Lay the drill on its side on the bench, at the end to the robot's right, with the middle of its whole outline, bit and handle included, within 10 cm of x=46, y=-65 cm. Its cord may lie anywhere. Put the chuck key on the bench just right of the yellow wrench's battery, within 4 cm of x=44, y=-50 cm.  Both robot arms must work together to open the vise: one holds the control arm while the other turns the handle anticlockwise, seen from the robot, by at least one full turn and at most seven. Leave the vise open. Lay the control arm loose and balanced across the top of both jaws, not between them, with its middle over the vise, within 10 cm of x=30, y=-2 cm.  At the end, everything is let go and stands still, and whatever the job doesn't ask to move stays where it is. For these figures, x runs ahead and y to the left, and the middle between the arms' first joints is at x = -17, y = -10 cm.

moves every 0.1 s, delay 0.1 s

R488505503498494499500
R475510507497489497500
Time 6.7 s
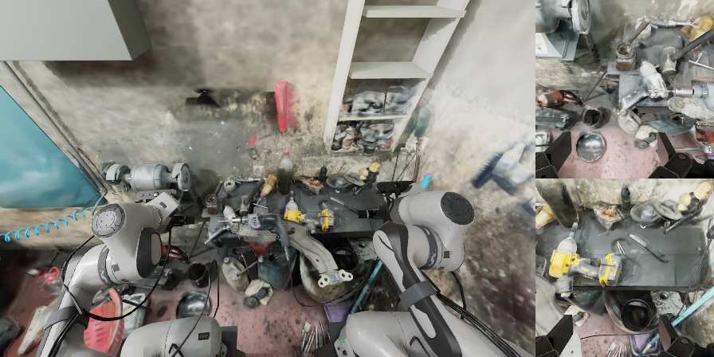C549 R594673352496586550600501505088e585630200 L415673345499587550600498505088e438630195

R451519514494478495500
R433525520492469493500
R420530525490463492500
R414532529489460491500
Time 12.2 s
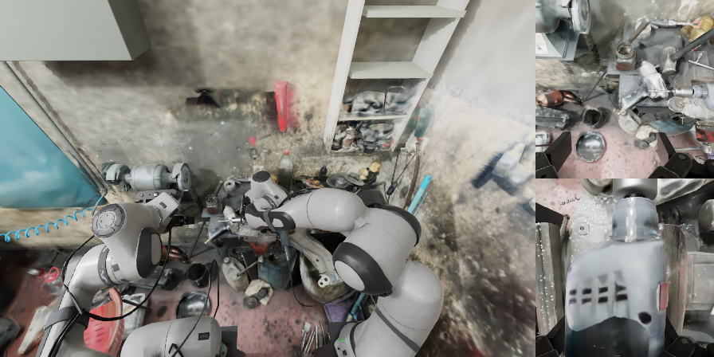C549 R492735377500600500500500600087e559613295 L415673345499587550600498505088e438630195

R500500500500500500460
R500500500500500500460
R500488500500500500460
R500476500500500500460
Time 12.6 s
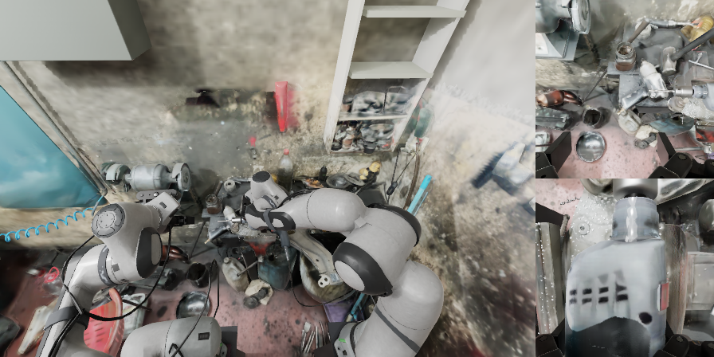C549 R492735377500600500500500600083e559613295 L415673345499587550600498505088e438630195

R502460498
R504445496
R506434493
R507426491
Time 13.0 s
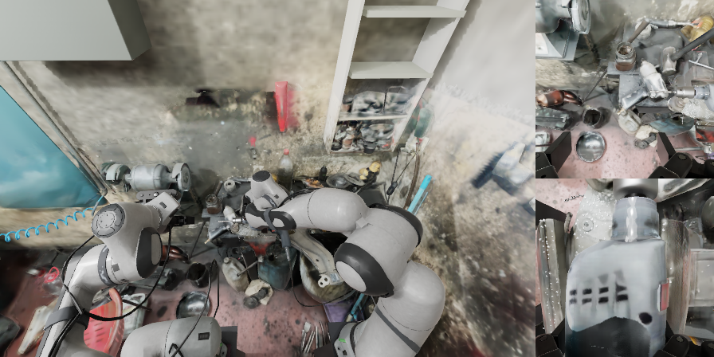C549 R493734375501600498500502600083e560612294 L415673345499587550600498505088e438630195

R504434495
R501446496502499502490
R499459498502499502490
R498468500
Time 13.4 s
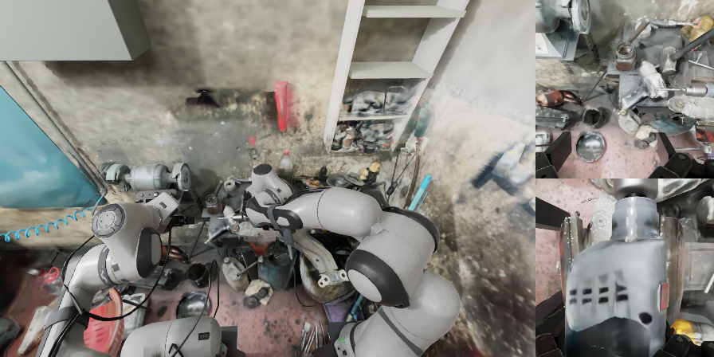C549 R495724374502600499501501600083e563609289 L415673345499587550600498505088e438630195

R497471502
R497471504
R496471504
R496475504
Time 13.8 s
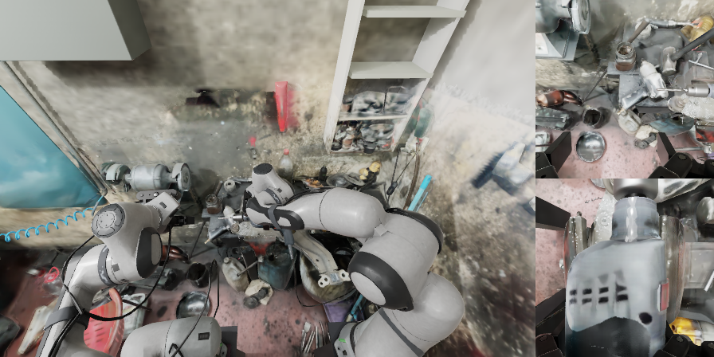C549 R495721373501600499501501600083e564608288 L415673345499587550600498505088e438630195

R497484503
R497494502
R498504501
R498508501
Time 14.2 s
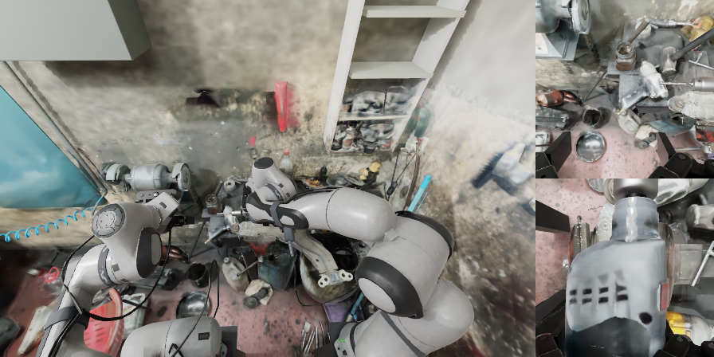C549 R495714374500600501501499600083e566607285 L415673345499587550600498505088e438630195

R497509501
R497507502
R497505502
R496501503
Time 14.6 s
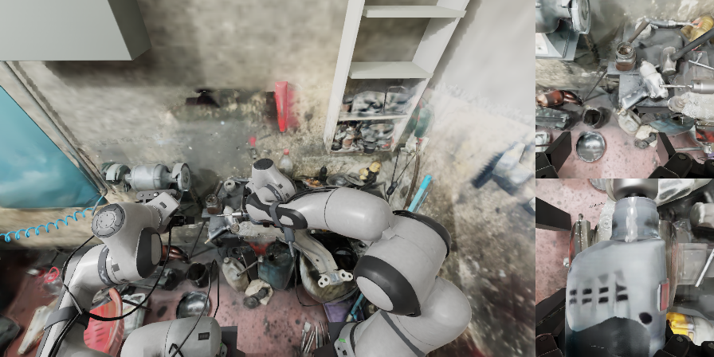C549 R495716373501600500500500600083e566607286 L415673345499587550600498505088e438630195

R496499503
R496497503
R508497491
R521499478
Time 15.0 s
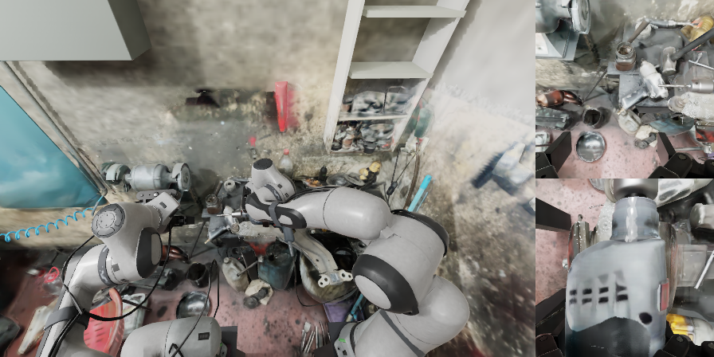C549 R494716374501600500500500600083e566607286 L415673345499587550600498505088e438630195

R543499459
R562498441
R581496435
R593495434
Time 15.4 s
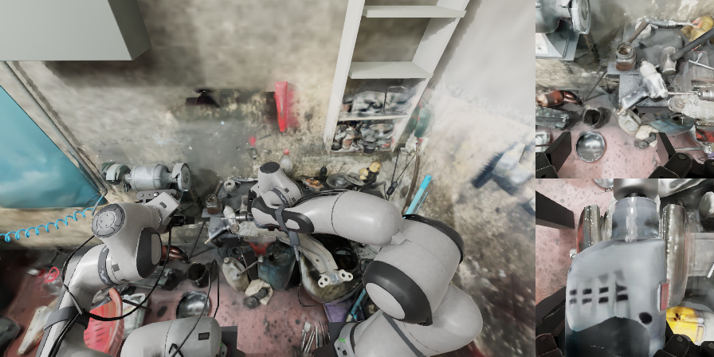C549 R500717369501600499500501600083e569606282 L415673345499587550600498505088e438630195

R601495446
R605496458
R605498471503500502490
R604499481503500502490
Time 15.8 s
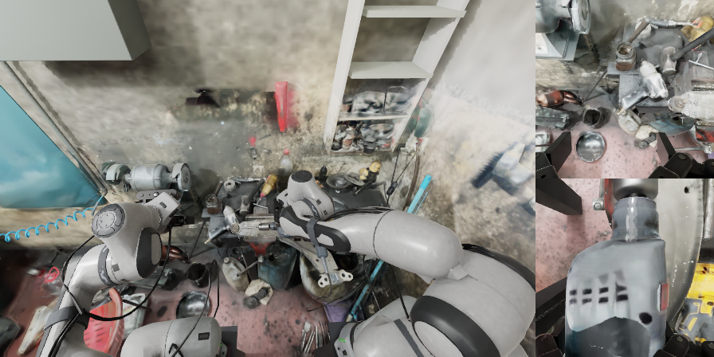C549 R530716356501600497501503600083e584602263 L415673345499587550600498505088e438630195

R602501491503499501490
R600502498503499500490
R595506510503499499490
R590509521503499499490
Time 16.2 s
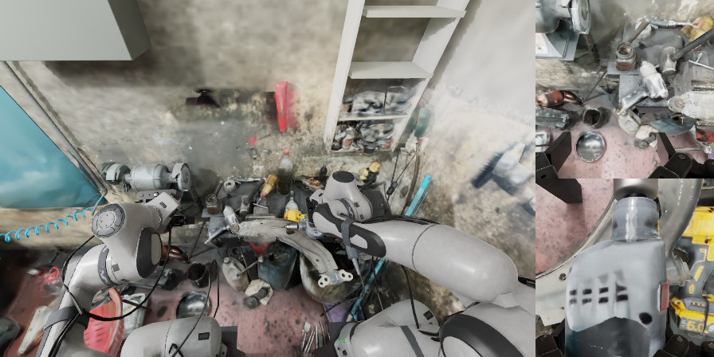C549 R561717356499600497502503600083e593602253 L415673345499587550600498505088e438630195

R582514535503501498490
R576518547502502498490
R568523562500503497490
R563526573499503496490
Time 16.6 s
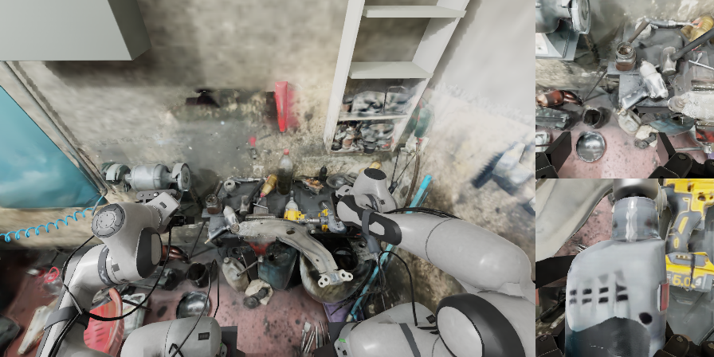C549 R586720366497600500504500600083e593602258 L415673345499587550600498505088e438630195

R557529582499504497490
R553531586499504497490
R553532588498504497490
R555532587498504497490
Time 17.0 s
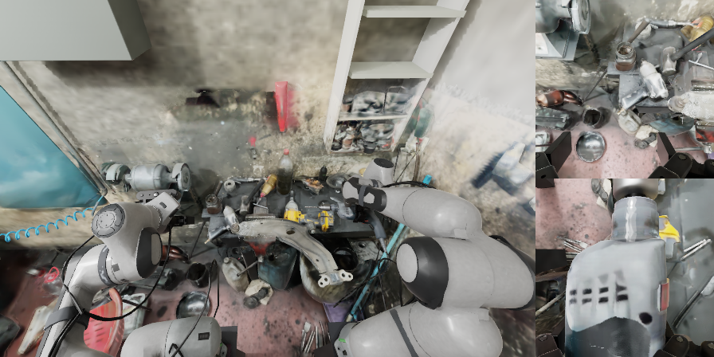C549 R602727387497600501509499600083e588605282 L415673345499587550600498505088e438630195

R557532586498504497490
R558531584497504497490
R557534577497504498490
R556537572497504499490
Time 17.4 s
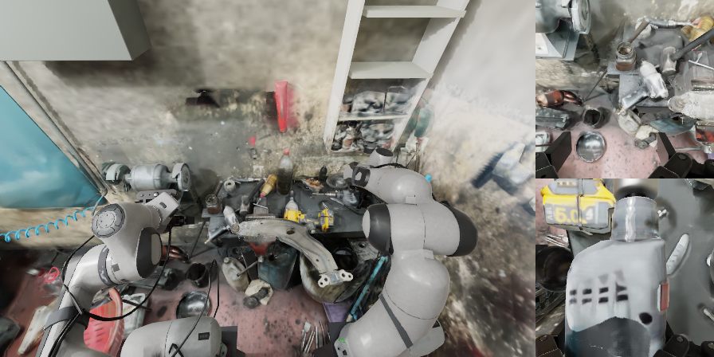C549 R616735412499600502514498599083e584616308 L415673345499587550600498505088e438630195

R552544557497503499490
R549550544497502499490
R544555530497501499490
R540558521497500500490
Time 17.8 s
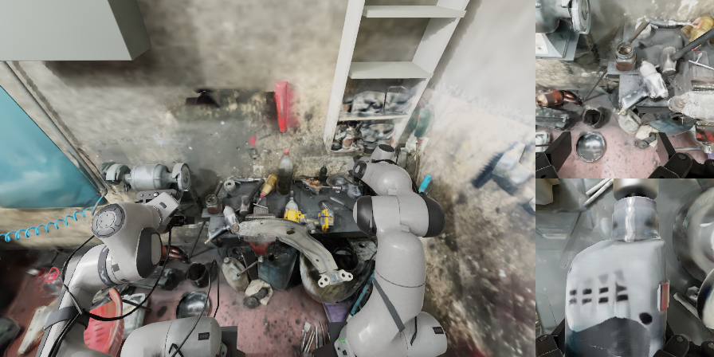C549 R630747430499600502517498598083e589633326 L415673345499587550600498505088e438630195

R530551513497500500490
R523543508
R514534504
R509527502
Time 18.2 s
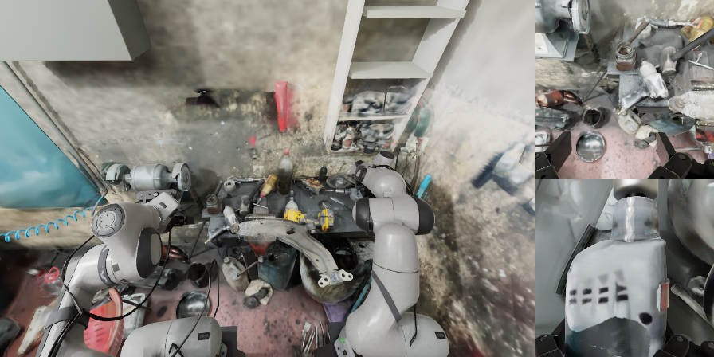C549 R639762434499600501518499598083e594646334 L415673345499587550600498505088e438630195

R505525500
R504525499
R505527497
R505529496
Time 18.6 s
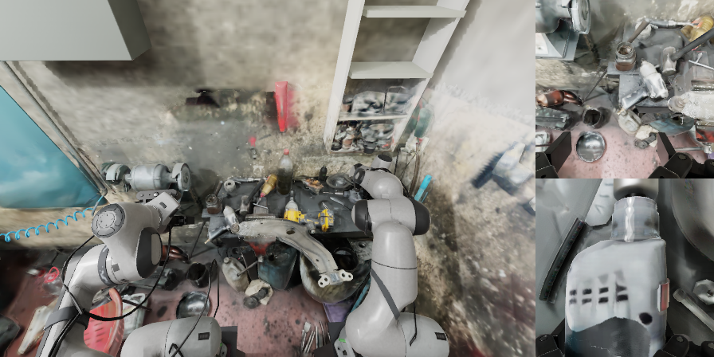C549 R639769436498600500517500599083e596652336 L415673345499587550600498505088e438630195

R506522495
R506515495
R506508495
R504507494
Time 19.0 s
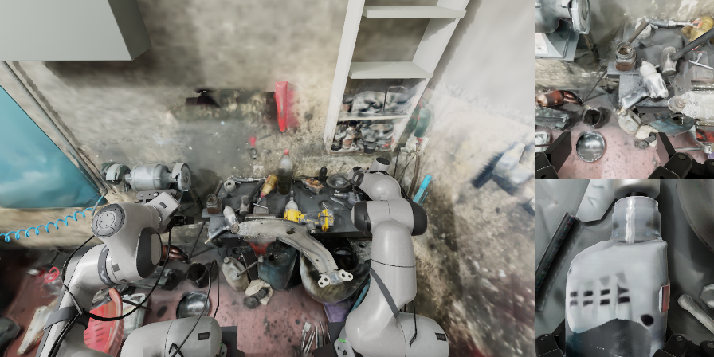C549 R639774436499600501517500599082e596655338 L415673345499587550600498505088e438630195

R504507493
R504507493
R504507493
R504507493
R503506493498500499514
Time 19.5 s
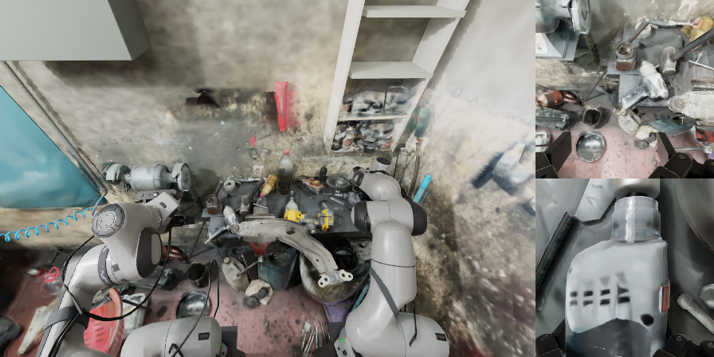C549 R639774436499600501517500599082e597655338 L415673345499587550600498505088e438630195

R503506493499500499507
R503491494499500499507
R501477493
R485465491498501500500
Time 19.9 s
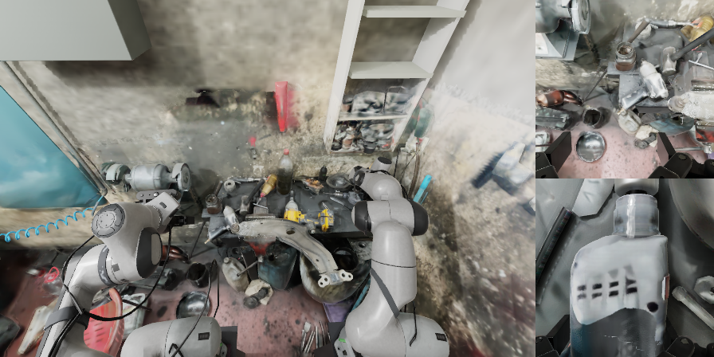C549 R641772437500600502518498598088e597654337 L415673345499587550600498505088e438630195

R469458487496501502500
R447455483496503503500
R430457477496505503500
R420458464496506503500
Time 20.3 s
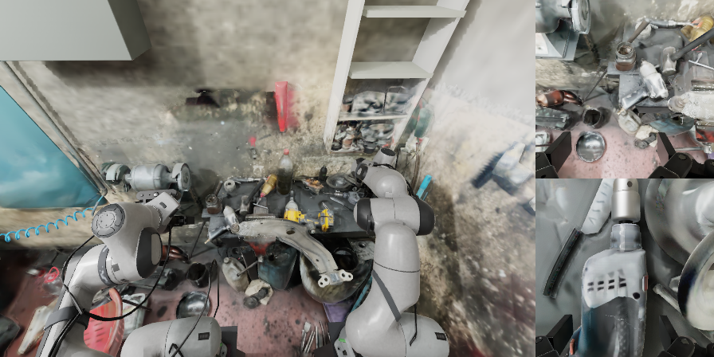C549 R636756439498600505519496598088e595645333 L415673345499587550600498505088e438630195

R418459452496506503500
R422458441496507504500
R427456435496507504500
R428459434497508503500
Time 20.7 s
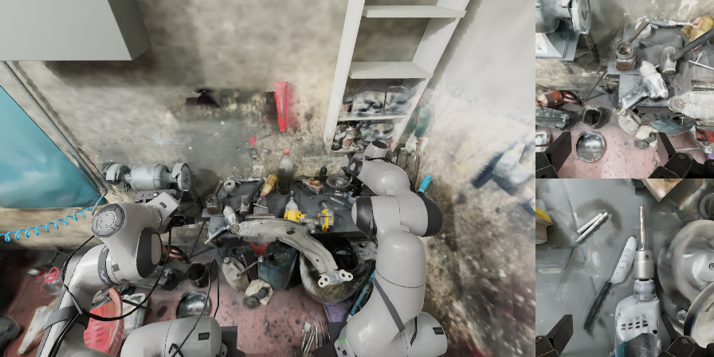C549 R614740433493600505523496597088e587629323 L415673345499587550600498505088e438630195

R425462436498508503500
R417472443498508503500
R412480451499508503500
R407492462499508503500
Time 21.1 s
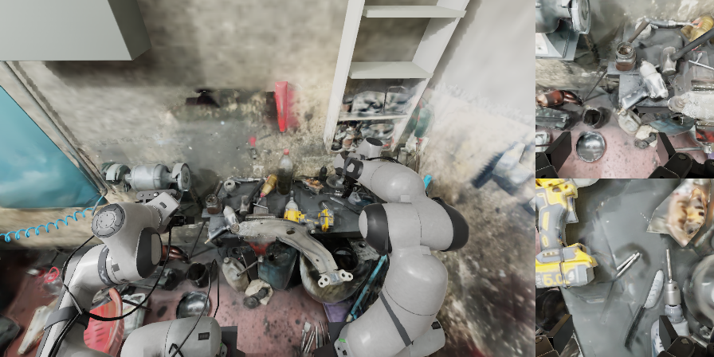C549 R597727421489599506529498596088e583616308 L415673345499587550600498505088e438630195

R406502471499508502500
R406509479499508502500
R407514484499508501500
R408516487499508501500
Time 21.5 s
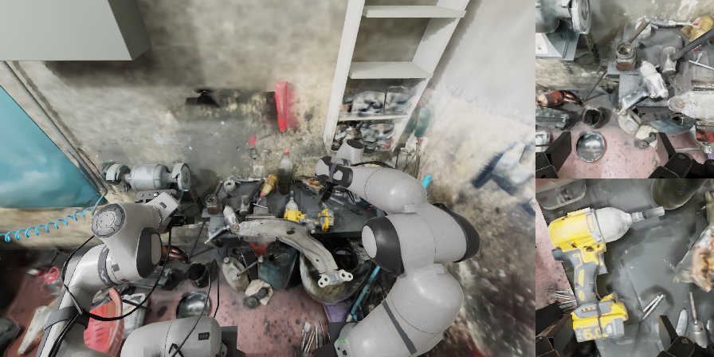C549 R565721413484598508535498594088e578610297 L415673345499587550600498505088e438630195

R409516489499508502500
R409516491499508502500
R409517493499508502500
R412523496499508502500
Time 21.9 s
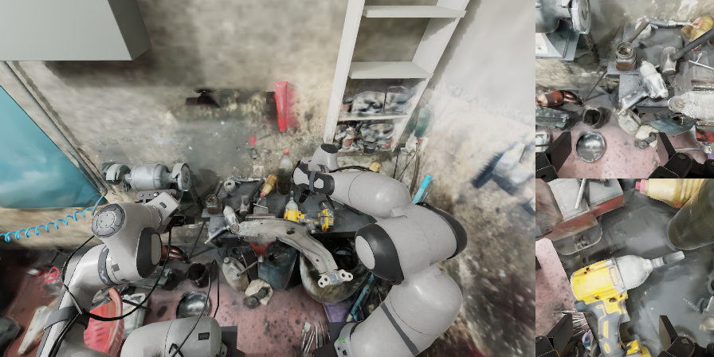C549 R537721410481598510540498592088e573610296 L415673345499587550600498505088e438630195

R414528500499508502500
R419533504499508502500
R423537507499507502500
R432539508498507502500
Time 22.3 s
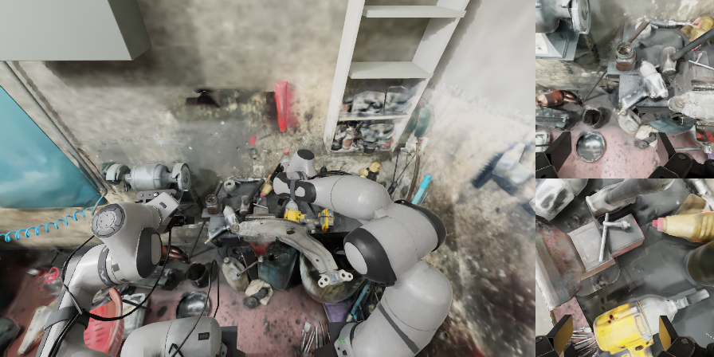C549 R515723408479597512545498589088e567612297 L415673345499587550600498505088e438630195

R439539508498506502500
R458532506498505501500
R474525504498504500500
R487519502498503500500
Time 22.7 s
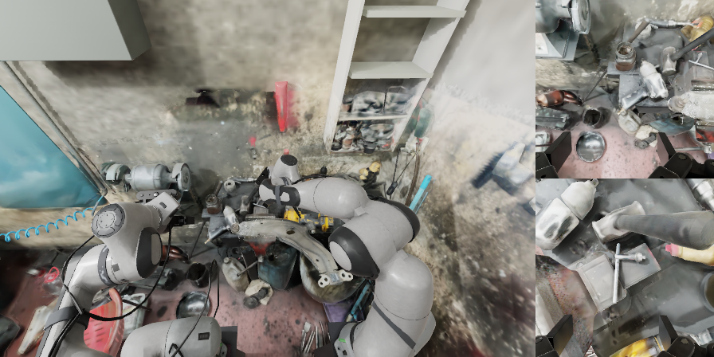C549 R497730409477596514548499588088e560617303 L415673345499587550600498505088e438630195

R492516500498503500500
R494515498497503500500
R494516497497503500500
R494515497497502500500
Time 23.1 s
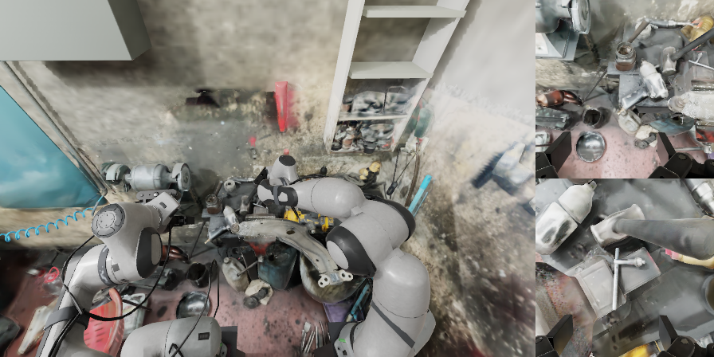C549 R496731410477596514549499587088e559618304 L415673345499587550600498505088e438630195

R494511497
R495506498
R497501499
R499498500
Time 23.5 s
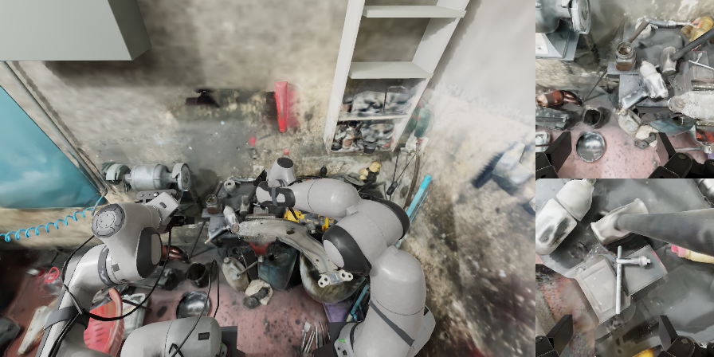C549 R494735409477597512551501586088e558620306 L415673345499587550600498505088e438630195

R501497500
R502498499
R503499498
R503499498
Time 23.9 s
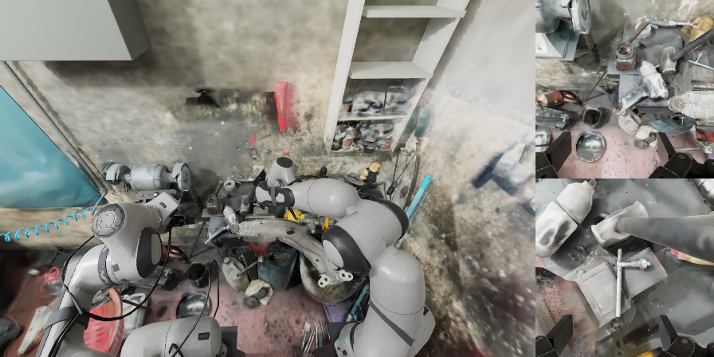C549 R494735410477596513551501586088e557620306 L415673345499587550600498505088e438630195

R503499498
R502499498
R502499497
R502499497
R501499497
R501499497
R501499498
R501499498
R501499498
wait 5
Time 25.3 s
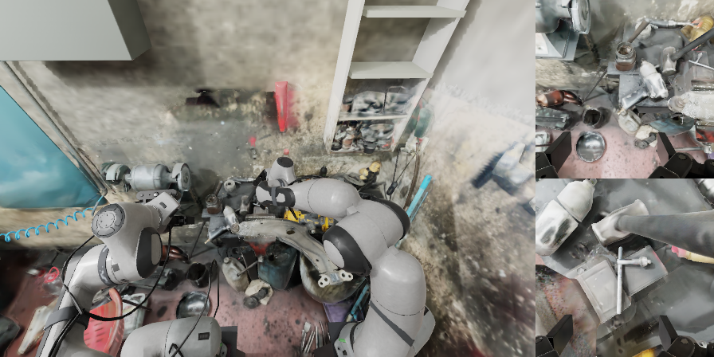C549 R494734409477597512551501586088e558619306 L415673345499587550600498505088e438630195

hold
hold
R498510502501499499460
R496520504501499499460
R494526505501499499460
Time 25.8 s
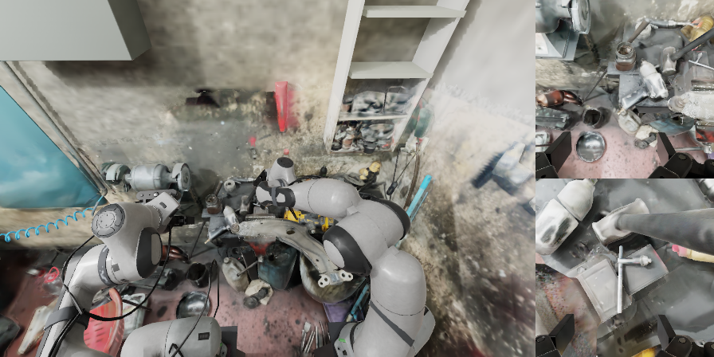C549 R494734409477597512551501586086e558619306 L415673345499587550600498505088e438630195

R492531508502499499461
R491530510502499499471
R490528511502499500481
R490525512502499500491
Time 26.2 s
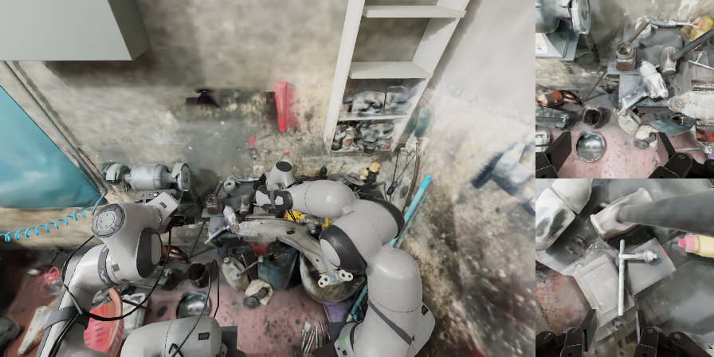C549 R494740408478597511551501586045e556621307 L415673345499587550600498505088e438630195

R489522513
R489516513
R490511513
R491507513
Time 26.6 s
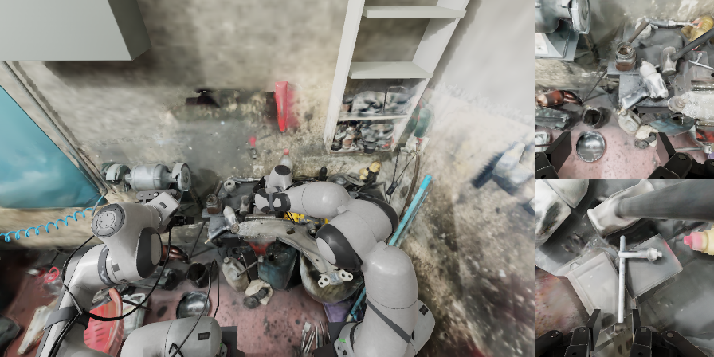C549 R494746408479597511551501586036e555624310 L415673345499587550600498505088e438630195

R491505512
R493505510
R495505507
R498504504
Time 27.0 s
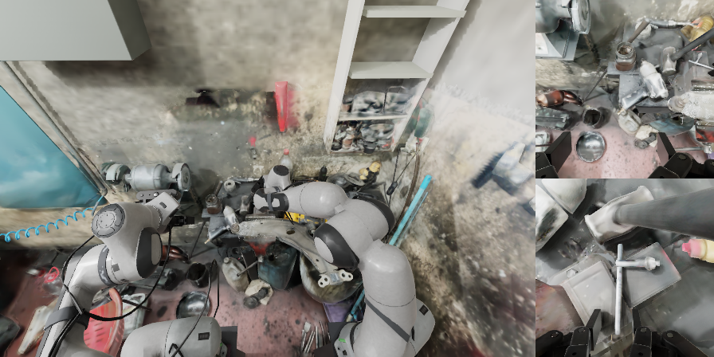C549 R492747410479597513550500587036e554625311 L415673345499587550600498505088e438630195

R500501502
hold
R502500499
R502500498
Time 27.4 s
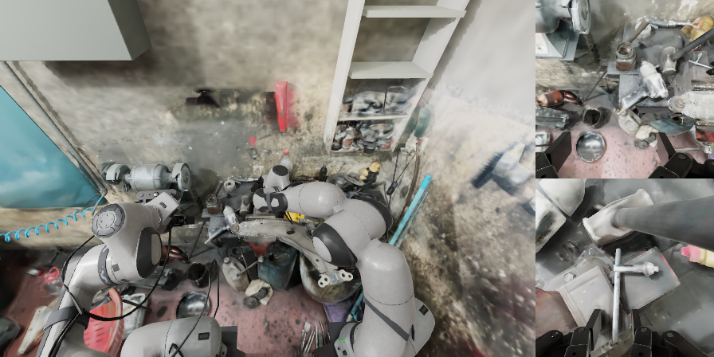C549 R491748411478597513550500587036e553626312 L415673345499587550600498505088e438630195

R502500498
R502500498500500500465
R502500498500500500465
R502500498500500500468
R503501498500500500478
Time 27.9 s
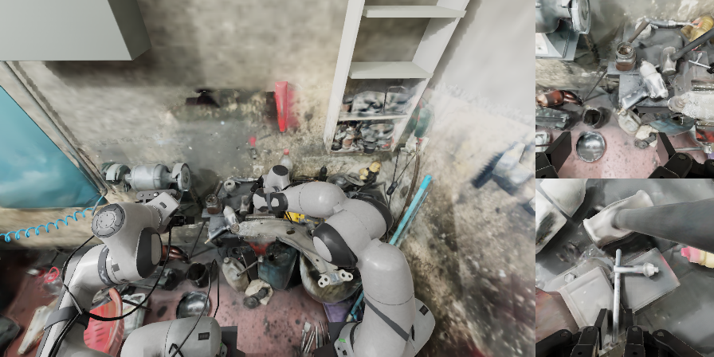C549 R491748411478597513550500587017e553626312 L415673345499587550600498505088e438630195

R503501498500500500488
R502501498500500500495
R504488496500500500495
R506475494500500500495
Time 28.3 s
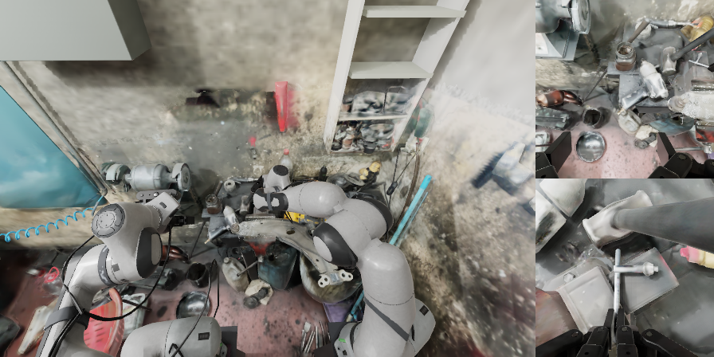C549 R491748411478597513550500587006e554626312 L415673345499587550600498505088e438630195

R517464491
R527454488500501500495
R551459484501503501495
R572468480501504502495
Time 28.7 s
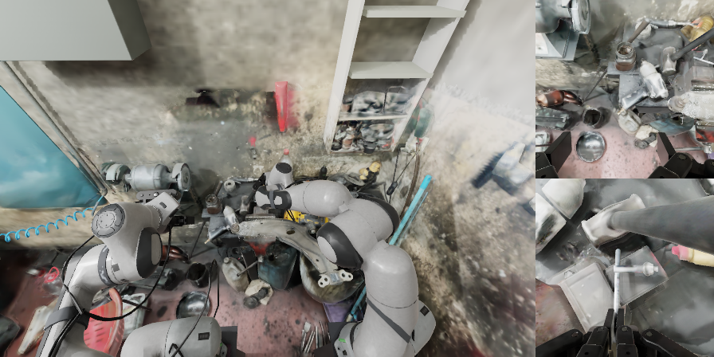C549 R495742412477596515551499586006e557623309 L415673345499587550600498505088e438630195

R588479478502505503495
R595486478503506504495
R595490479504507505495
R592491480504507505495
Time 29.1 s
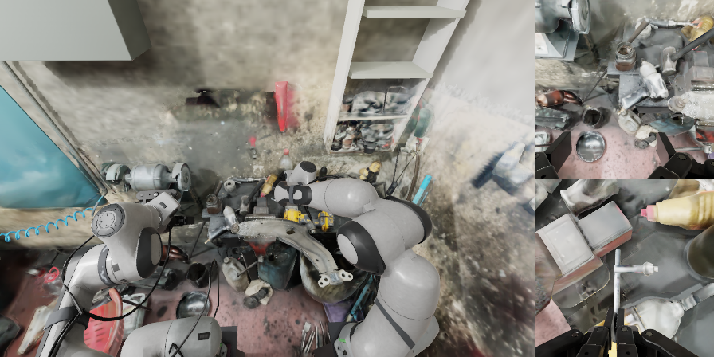C549 R521738410476595517555499583006e567615303 L415673345499587550600498505088e438630195

R588491483504507506495
R586492486505506506495
R585492489505506505495
R585493491505506505495
